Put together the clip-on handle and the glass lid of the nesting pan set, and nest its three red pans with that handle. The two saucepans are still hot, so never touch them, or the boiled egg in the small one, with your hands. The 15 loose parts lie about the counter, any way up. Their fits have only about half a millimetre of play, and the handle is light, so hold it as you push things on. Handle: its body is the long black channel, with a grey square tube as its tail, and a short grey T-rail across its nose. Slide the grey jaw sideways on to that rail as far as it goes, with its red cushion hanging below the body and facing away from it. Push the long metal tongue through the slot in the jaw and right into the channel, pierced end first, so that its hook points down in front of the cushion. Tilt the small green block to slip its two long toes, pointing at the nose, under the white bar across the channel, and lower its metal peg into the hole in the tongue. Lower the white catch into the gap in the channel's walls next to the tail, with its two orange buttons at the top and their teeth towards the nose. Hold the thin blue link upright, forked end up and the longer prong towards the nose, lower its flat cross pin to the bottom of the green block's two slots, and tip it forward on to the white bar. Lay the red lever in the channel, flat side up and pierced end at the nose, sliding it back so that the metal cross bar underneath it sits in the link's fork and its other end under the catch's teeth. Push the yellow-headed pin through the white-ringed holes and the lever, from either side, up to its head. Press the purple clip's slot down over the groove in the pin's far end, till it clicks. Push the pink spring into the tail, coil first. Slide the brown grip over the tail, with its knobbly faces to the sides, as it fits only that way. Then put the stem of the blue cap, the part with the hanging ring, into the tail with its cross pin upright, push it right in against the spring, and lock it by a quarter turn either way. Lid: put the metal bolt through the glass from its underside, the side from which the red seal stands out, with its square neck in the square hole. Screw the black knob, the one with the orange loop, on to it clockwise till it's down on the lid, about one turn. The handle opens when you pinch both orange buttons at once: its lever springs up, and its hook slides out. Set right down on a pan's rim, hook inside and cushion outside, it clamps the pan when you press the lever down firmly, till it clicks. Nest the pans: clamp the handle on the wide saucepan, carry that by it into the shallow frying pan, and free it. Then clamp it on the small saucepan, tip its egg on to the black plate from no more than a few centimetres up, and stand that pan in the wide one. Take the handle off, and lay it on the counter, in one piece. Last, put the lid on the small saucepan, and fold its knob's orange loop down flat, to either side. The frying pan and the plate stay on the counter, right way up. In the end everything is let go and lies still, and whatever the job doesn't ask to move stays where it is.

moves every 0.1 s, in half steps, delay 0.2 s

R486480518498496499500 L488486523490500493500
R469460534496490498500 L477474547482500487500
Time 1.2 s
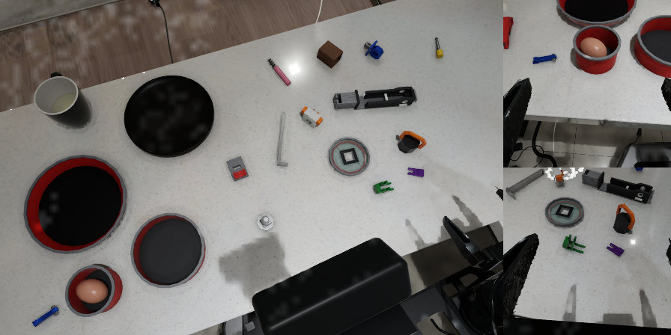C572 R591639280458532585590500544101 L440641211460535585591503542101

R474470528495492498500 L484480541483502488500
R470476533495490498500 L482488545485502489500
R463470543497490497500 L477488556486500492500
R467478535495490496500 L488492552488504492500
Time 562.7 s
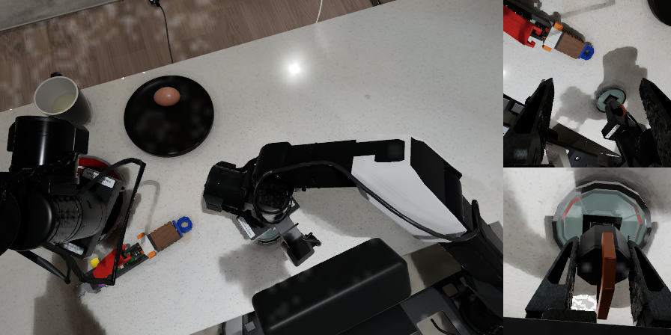C572 R507671279500600501418501442036 L450626274499597522537480591066

R502500496
R499500497
R497502497
R497504501
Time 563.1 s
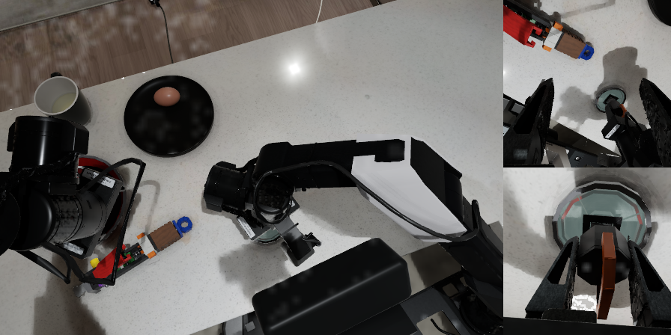C572 R507671279500600501418500443036 L450626274499597522537480591066

R498506504
R502506505
R505506504
R504506502
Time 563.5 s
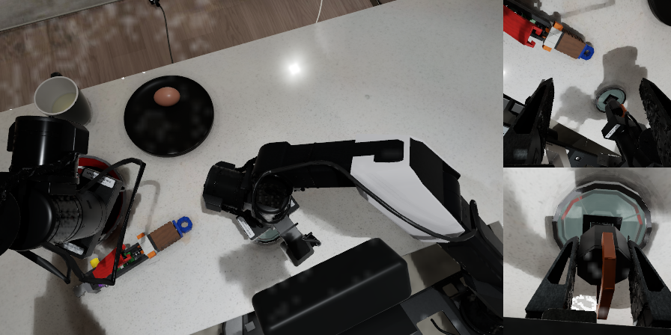C572 R507671279501600501418501443036 L450626274499597522537480591066

R504504502
R503504499
R502506496
R499506497
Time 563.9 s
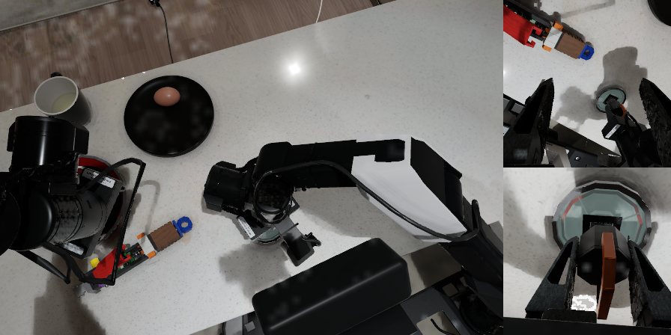C572 R507671279500600501418500443036 L450626274499597522537480591066

R497506497
R500508500
R503510503
R502514501
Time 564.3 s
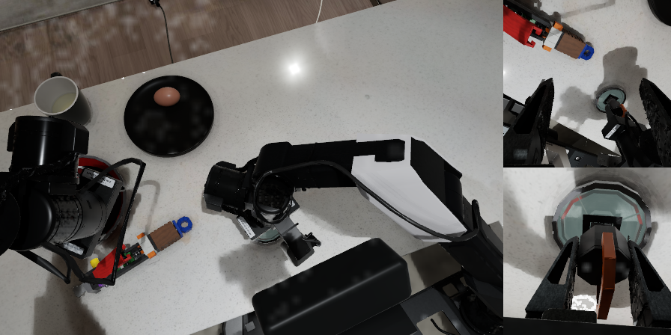C572 R507671279500600501418500443036 L450626274499597522537480591066

R500500500
hold
hold
R501504498
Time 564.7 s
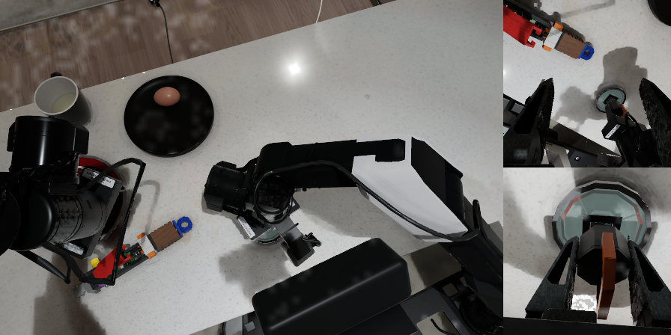C572 R507671279500600501418500443036 L450626274499597522537480591066

hold
R502502501
R502500501
R504500502
R505500502
R504500500
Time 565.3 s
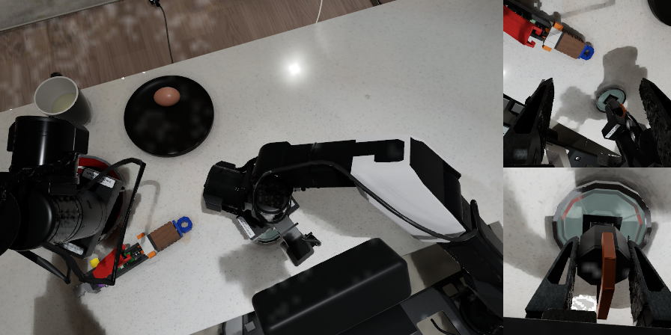C572 R507671279500600501418501443036 L450626274499597522537480591066

R502500495
R500500496
R497502497
R497502501
R498504504
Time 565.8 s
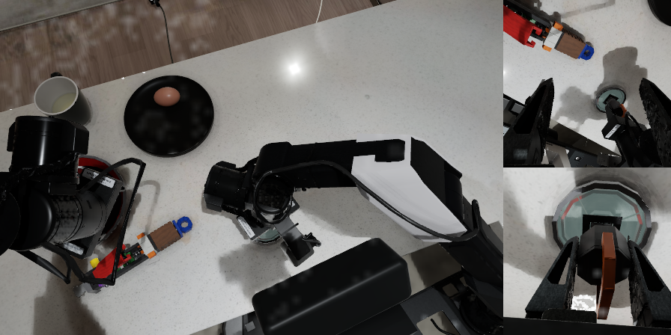C572 R507671279500600501418501443036 L450626274499597522537480591066

R500504504
R502504505
R504504502
R504504500
R505504498
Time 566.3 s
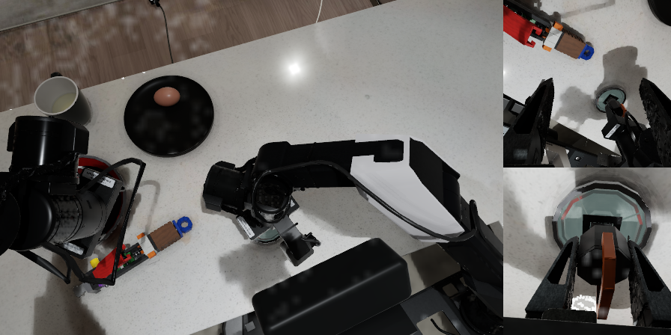C572 R507671279500600501418500443036 L450626274499597522537480591066

R504506495
R500506496
R498506495
R500508500
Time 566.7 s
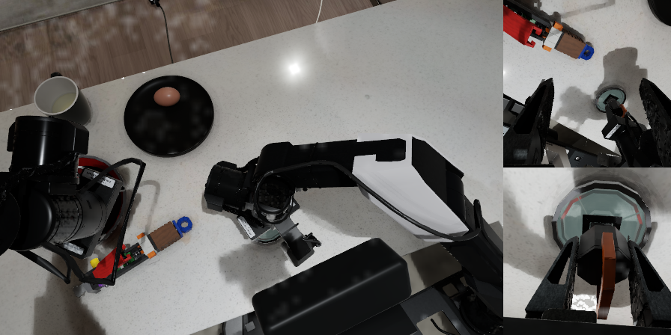C572 R507671279499600501418500443036 L450626274499597522537480591066

R503508503
R504514502
R504518502499498497490
R500500500500500500490
